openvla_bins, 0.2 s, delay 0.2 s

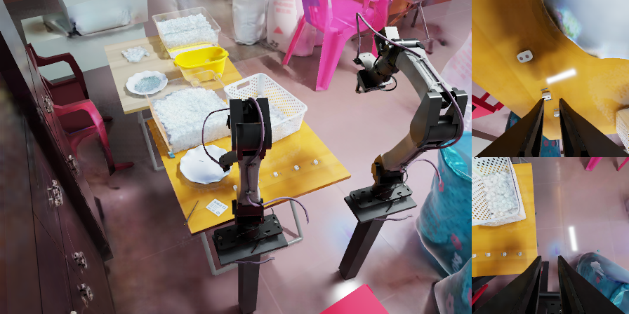R 423 -227 1230, -17 28 95, 94 -24 24, 23. L 51 52 1263, 16 67 73, -8 -72 68, 21. Camera 991, -1 -69 -72

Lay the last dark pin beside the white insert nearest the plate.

128 128 128 128 128 128 66 111 122 133 128 124 145 36
